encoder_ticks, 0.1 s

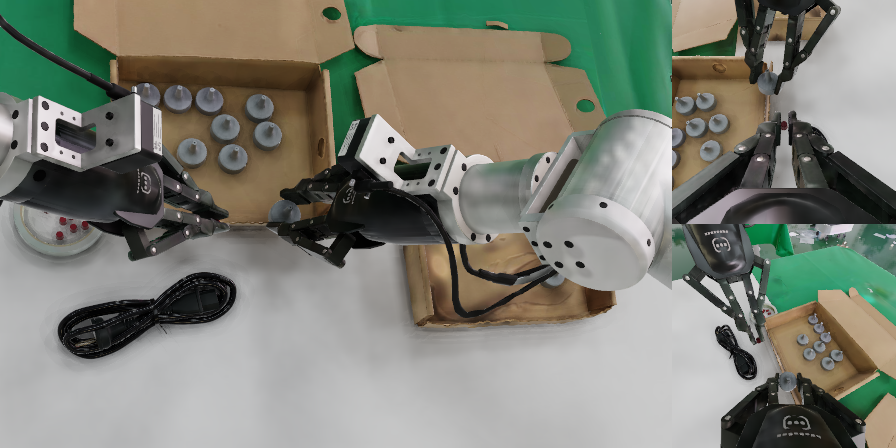R joints 49 24 -152 84 47 -53 73, 394 23 85, 25 44 -86, 88 -47 1, 31. L joints -56 -36 132 -45 -100 78 16, 375 110 130, -2 -71 -71, -100 3 0, 7. Camera 141 210 865, 28 -28 -92, -11 -96 26
2611,2322,323,3003,2584,1446,2880,31,1414,1641,3555,1531,910,2931,2231,7

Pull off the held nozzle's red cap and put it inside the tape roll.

2558,2261,367,3022,2393,1403,3121,0,1495,1578,3507,1490,870,2865,2204,0
